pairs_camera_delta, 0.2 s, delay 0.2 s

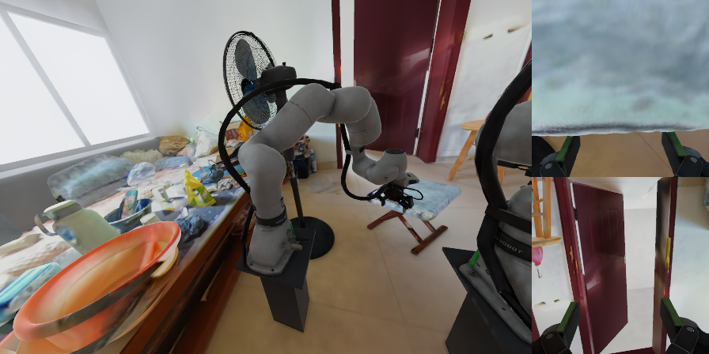R 1124 -94 757, 17 -35 92, -97 12 22, 91. L 679 169 861, 34 82 46, 54 23 -81, 91. Camera 883, -20 -90 -39

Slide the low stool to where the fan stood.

R: position x=+0 y=+0 z=+0 grip=+1 | L: position x=+40 y=-13 z=+34 rotation rx=+0.3 ry=+2.0 rz=+1.4 grip=+1
